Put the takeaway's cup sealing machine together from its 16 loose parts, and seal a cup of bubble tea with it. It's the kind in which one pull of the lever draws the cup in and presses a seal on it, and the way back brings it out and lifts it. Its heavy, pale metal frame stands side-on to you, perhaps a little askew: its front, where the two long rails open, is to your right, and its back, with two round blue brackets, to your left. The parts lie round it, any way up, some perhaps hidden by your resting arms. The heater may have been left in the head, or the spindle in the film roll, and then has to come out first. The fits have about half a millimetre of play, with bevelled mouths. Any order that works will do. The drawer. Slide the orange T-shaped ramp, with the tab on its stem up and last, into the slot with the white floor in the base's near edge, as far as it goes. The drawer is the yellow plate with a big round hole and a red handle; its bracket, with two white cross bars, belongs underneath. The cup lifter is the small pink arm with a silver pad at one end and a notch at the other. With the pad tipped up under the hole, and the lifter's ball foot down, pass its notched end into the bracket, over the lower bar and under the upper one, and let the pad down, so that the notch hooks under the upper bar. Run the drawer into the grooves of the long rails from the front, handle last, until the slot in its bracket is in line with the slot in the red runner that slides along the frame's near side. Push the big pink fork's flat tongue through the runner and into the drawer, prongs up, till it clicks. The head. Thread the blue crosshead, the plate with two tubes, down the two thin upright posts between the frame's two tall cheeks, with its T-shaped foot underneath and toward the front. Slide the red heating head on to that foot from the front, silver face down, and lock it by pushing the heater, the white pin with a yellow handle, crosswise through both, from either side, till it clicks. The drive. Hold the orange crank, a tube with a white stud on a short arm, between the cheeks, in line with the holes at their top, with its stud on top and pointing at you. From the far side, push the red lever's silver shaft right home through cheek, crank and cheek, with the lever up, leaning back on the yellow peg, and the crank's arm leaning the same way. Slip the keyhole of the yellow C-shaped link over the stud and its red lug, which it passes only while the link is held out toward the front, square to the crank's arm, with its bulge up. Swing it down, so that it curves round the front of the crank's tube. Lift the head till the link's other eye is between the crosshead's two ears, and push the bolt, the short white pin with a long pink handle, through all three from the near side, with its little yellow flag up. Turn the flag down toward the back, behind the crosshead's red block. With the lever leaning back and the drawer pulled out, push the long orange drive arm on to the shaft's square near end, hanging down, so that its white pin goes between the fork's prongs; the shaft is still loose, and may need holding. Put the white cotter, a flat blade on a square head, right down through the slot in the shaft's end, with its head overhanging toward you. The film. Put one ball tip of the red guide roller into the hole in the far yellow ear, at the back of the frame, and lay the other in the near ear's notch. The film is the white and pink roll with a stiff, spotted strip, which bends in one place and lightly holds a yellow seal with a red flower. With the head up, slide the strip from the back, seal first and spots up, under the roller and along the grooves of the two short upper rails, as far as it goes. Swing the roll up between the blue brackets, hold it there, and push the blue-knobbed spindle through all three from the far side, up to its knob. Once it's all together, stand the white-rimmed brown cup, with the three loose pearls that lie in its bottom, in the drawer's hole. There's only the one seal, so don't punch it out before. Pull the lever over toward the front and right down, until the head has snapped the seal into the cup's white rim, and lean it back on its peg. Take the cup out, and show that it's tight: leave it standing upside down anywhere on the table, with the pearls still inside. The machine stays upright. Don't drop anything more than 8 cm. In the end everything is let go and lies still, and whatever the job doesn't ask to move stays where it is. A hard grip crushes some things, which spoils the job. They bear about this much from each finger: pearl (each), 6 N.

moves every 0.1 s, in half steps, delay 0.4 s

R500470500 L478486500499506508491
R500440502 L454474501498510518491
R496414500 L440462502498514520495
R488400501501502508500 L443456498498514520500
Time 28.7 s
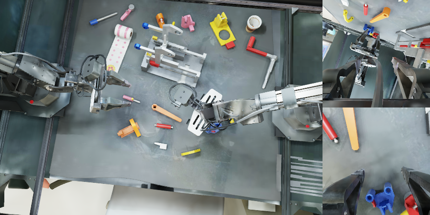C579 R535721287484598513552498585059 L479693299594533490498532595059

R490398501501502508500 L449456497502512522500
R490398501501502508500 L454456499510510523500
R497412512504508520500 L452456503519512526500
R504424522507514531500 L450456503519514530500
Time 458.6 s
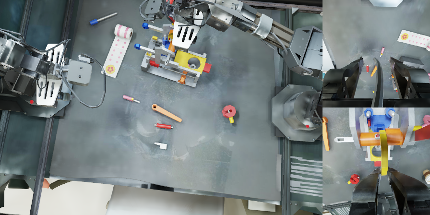C579 R525676335498600499531502595008 L442670298521598497509501600048

R498514504514500541500
R496512504516500543500
R495512507516502543500
R492512505516502541500
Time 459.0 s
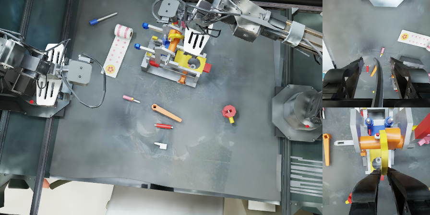C579 R525680335474596508532501595008 L442670298521598497509501600048

R492512505514502541500
R491512507514502543500
R493504507509502529500
R493502509509502525500
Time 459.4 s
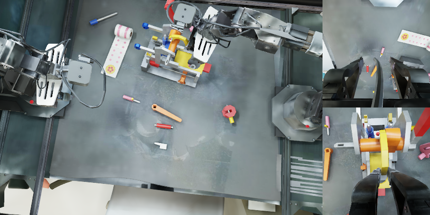C579 R524683335452586516531500595008 L442670298521598497509501600048

R491502509509502527500
R491502509509504527500
R491504509509504529500
R489504509509504531500
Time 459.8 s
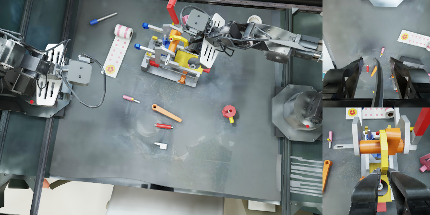C579 R523686335437574522531499595008 L442670298521598497509501600048

R489502509507504529500
R493500507500508520500
R494496505495508513500
R496496504495508507500
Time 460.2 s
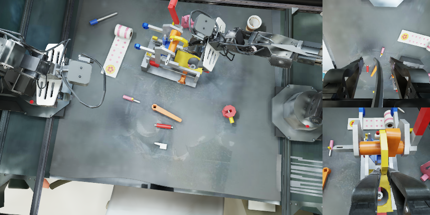C579 R522687336425562526530496595008 L442670298521598497509501600048

R497496506496506504500
R496496504
R497496506
R497496508
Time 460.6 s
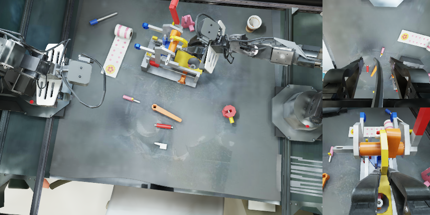C579 R521688336422556527531497595008 L442670298521598497509501600048

R497498506
R497496506
R497494506
R497494506
